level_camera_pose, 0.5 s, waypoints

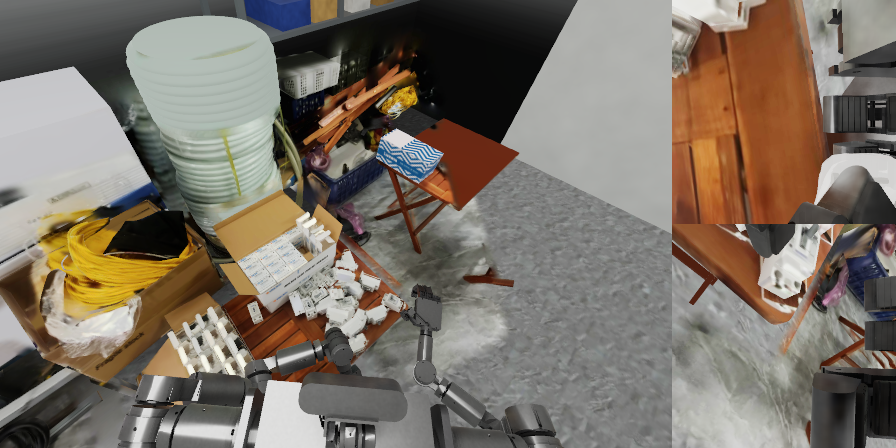R 349 1147 526, -24 88 40, -70 13 -70, 65, tips -59 -55 144, -76 -129 142, -54 -150 141, -6 -90 64. L 26 1256 257, -61 63 47, 62 76 -21, 0, tips -61 108 88, -54 106 106, -28 123 113, -11 105 33. Camera 1254, 2 77 64, 100 -3 0
R587787381476588540430513430065t500500500i500500500m500500500r500500500 L506814314439563547562576479000t500500500i500500500m500500500r500500500

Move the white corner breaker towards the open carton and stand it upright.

R576793392483597519455510411068 L503799318439563547562576479000t500499503i499502502
